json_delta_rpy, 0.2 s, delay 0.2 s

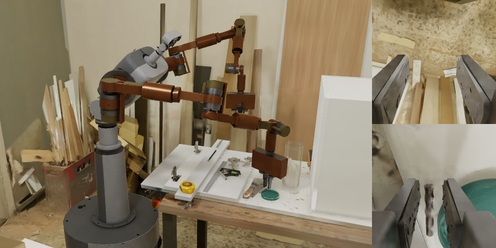R 877 -175 23, 0 0 -100, 85 -52 0, 13. L 660 314 142, 0 0 -100, -98 -20 0, 29. Base. Camera 997 -1765 877, -28 90 -34, 95 30 0

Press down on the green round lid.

{"right": {"position": {"x": 1.1, "y": 1.5, "z": 0.6}}}
